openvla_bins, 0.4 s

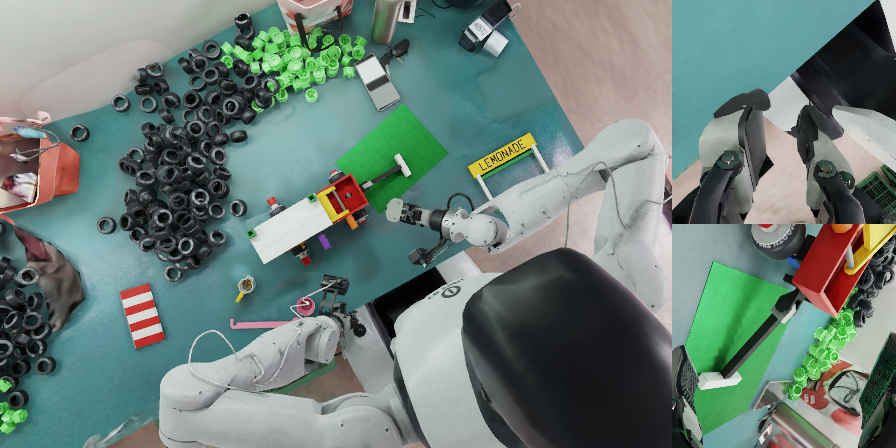R 163 -33 1156, -75 -20 63, -62 -10 -78, 110. L 36 248 1204, 37 -8 93, 93 11 -36, 17. Camera 1265, 0 -4 -100

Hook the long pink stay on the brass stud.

128 128 128 128 128 128 233 120 145 117 90 134 76 38
